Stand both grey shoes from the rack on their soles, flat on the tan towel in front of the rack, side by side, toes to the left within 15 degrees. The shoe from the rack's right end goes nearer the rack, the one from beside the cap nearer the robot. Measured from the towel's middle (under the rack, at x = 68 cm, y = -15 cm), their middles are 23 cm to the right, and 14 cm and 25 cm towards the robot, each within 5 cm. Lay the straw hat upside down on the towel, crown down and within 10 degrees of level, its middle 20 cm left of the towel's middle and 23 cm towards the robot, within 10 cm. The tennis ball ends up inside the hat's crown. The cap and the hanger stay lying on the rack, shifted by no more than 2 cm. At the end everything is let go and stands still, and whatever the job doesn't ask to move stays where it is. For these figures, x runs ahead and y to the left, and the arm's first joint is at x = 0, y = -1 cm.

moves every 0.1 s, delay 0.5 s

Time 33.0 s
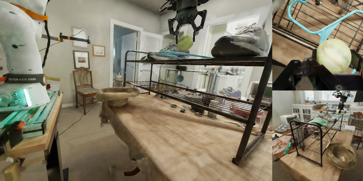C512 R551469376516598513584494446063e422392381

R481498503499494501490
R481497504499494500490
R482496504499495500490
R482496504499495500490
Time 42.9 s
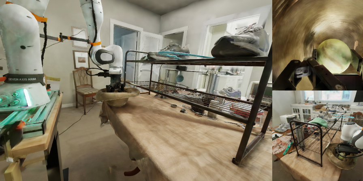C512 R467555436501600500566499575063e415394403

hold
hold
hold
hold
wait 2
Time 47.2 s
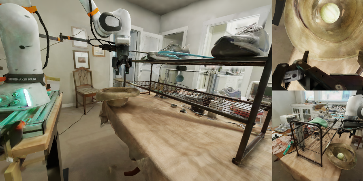C512 R481512420502600502558497581089e392381374

R522484471498495497500
R523483470498494497500
R525481470498493496500
R529479466498492496500
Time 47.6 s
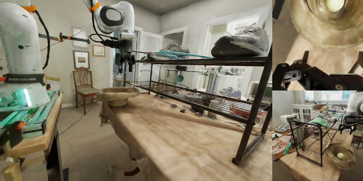C512 R488507411504600504554495584089e391380372

R523483471498494497500
R524482471498494496500
R526481471498493496500
R530479468498492495500
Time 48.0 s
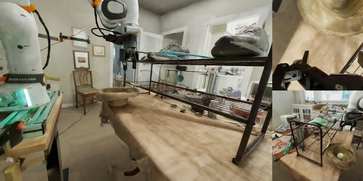C512 R494502403506600505549493587089e390380370

R525483474498493496500
R532478469498491495500
R539473464498489494500
R549467459497486492500
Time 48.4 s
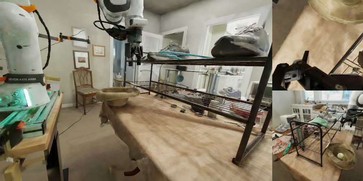C512 R501497395509600505543492590089e390380369

R555464455497484490500
R559463456496482489500
R560463459495481488500
R562462461494481488500
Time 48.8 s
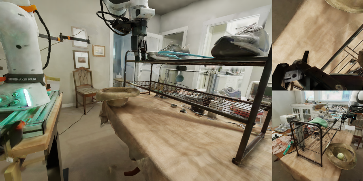C512 R509490387513599506534490594089e391381368

R564462463494480487500
R565463462494480486500
R566464461493479486500
R561470462493481487500
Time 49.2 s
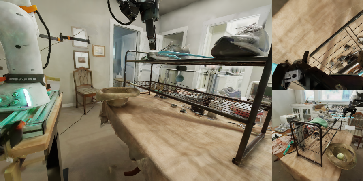C512 R523477374523597509516487598089e393381367

R556476465493484489500
R552481468493485490500
R540490476494490493500
R539492475495490493500
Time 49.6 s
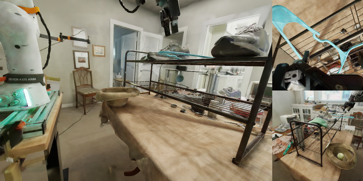C512 R539463364535593514493488599089e399382370

R540492474495490493500
R544489470495488492500
R537493475495491494500
R537496474496491494500
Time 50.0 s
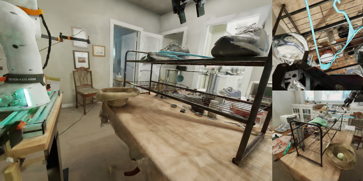C512 R550455357543589518477491597089e406384372

R536498476496492494500
R535499476496492494500
R532501477496493495500
R529503481497494496500
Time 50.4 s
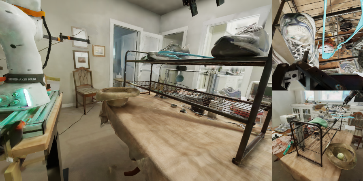C512 R558450350548585522466495594089e413387373

R523506486497496497500
R521507488497497498500
R519508489497498498500
R518507489497498499500
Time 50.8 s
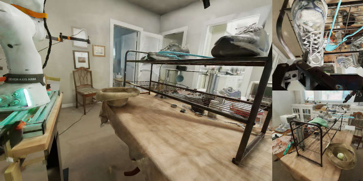C512 R565446344551582526457498590089e420391372

R517508489498498499500
R517508488498498499500
R517509488
R516510489498499499500
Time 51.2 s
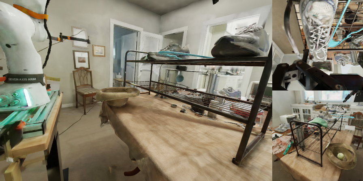C512 R570445341553580529452500588089e425394370

R514511491
R511512493
R510512495
R509512496
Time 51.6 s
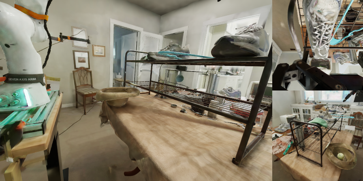C512 R572443339554579531449501586089e428396369

R508512496
R508512495
R507512495
R507512495
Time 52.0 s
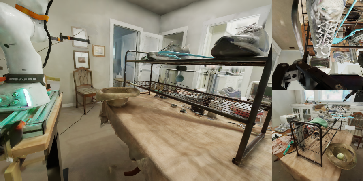C512 R574443338554578531448502585089e429397368

R507512495
R507512495
R507512495
R507511495
R506508496
R505504497
R504500498
R503499498
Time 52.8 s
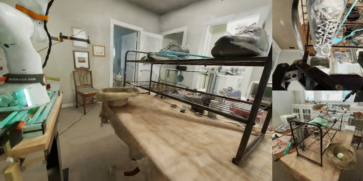C512 R574444338554578531448502585089e430397368

R502499498
R502499498
R502500499
R502500499
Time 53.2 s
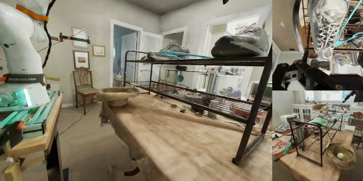C512 R575446337553579530448502585089e431399368

R502500499
R502500499
R502500499
R502500499
R502500498
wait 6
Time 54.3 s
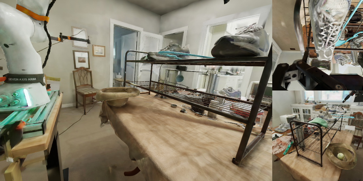C512 R576446337554579530448503586089e432399368

hold
R505509503
R512517507
R519528511
R525535513
R527536512
R529536512
R530535511
R528530510
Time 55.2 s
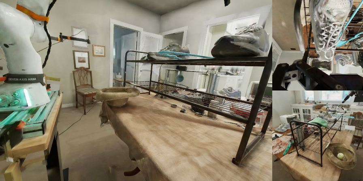C512 R578450338554579529448503586089e433401368

R526526509
R524523509
R519517507
R516513506
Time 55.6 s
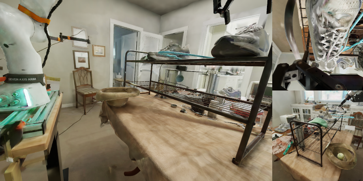C512 R584460342553579529449503586089e438405369

R511506504
R507501502
R505498501501500499460
R503497501501500499460
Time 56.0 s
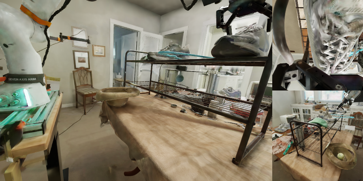C512 R591470346553579529448503586089e444412369

R502498501501500500460
R501500501500500500460
R501500501500500500460
R501500501500500500460
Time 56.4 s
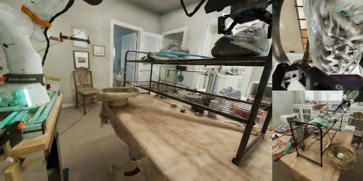C512 R593472346554579529449504586087e446415369

R501500501500500500460
hold
hold
hold
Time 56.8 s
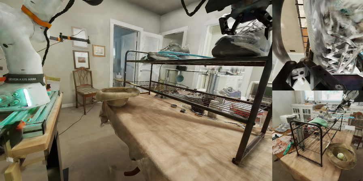C512 R594472346554579529449504586073e446415369

hold
R498489500
R495479499
R484462497
R472448496
R456442496
R442442498
R440454502501499503490
R442467505502499504490
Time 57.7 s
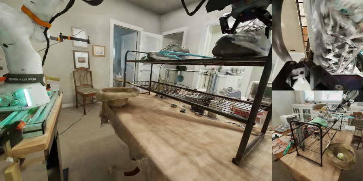C512 R594470346555579529449504586073e446415369

R454482508502499504490
R465493508501499504490
R473499507500499503490
R478501506500499503490
